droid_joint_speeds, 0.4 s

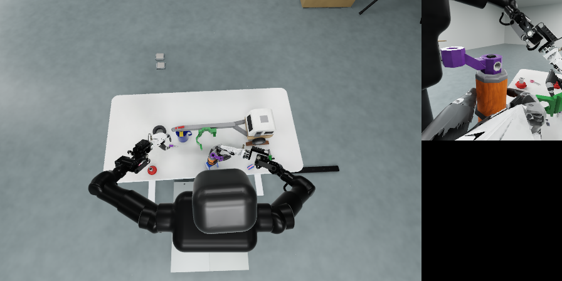R joints 34 -30 26 84 -61 19 26, 291 5 169, -49 87 0, 87 49 1, 39, tips -17 114 200, -17 170 214, -29 117 165, -49 121 160, -70 124 156. L joints -54 55 -2 -84 78 -2 3, 410 256 44, -6 -52 -85, 99 -12 0, 32, tips 20 103 206, 21 166 209, 30 114 158, 51 119 153, 72 125 149. Camera 2 26 1207, 35 -1 -94, 0 -100 1

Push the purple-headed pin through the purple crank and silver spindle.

[0.00, 0.00, 0.00, 0.00, 0.00, 0.00, 0.00, 1.00, 0.000, 0.000, 0.000, 0.000, 0.000, 0.000, 0.000, 0.000, 0.000, 0.000, 0.000, 0.000, 0.000, 0.000, 0.000, 0.03, -0.08, 0.02, 0.07, 0.04, 0.06, 0.04, 0.71, 0.000, 0.000, 0.000, 0.000, 0.000, 0.000, 0.000, 0.000, 0.000, 0.000, 0.000, 0.000, 0.000, 0.000, 0.000]
